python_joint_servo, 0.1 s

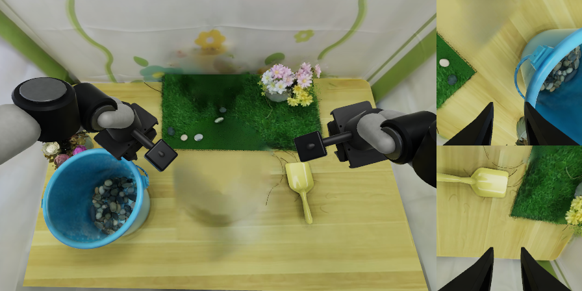R joints -84 63 -90 -118 2 30 -54, 391 -191 241, 15 0 -99, 96 25 14, 26. L joints -80 56 -89 -96 -3 -6 -69, 389 214 204, -14 3 -99, -79 61 13, 30. Camera 219 35 731, 33 2 -95, 1 -100 -2
right.servo_j([-1.464, 1.098, -1.573, -2.056, 0.041, 0.523, -0.940])
right.gripper.move(0.026)
left.servo_j([-1.401, 0.970, -1.558, -1.673, -0.051, -0.107, -1.200])
left.gripper.move(0.030)

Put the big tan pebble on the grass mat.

left.servo_j([-1.427, 1.067, -1.575, -1.679, -0.083, -0.296, -1.223])
left.gripper.move(0.026)
